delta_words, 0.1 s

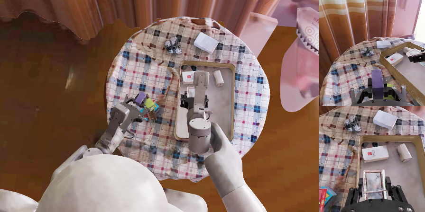R 117 1178 393, 2 71 70, 100 0 -3, 43. L -58 1151 368, 51 24 83, 85 0 -52, 18. Camera 1295, 0 96 29, 100 0 0

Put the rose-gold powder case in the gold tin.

R right 29 down 8 away 4 tipaway 0 close 7 L right 14 down 3 tipaway 0 close 7
